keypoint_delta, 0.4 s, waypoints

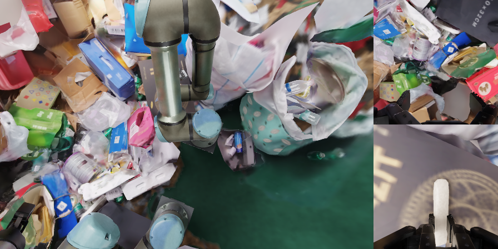R -87 1127 460, -5 99 9, 53 10 -84, 19. L -446 592 -146, -44 89 13, -34 -3 -94, 87. Camera 1308, 0 98 22, 100 0 0

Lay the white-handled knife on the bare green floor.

R436379488527505475507498508 L500500500498500496502500504
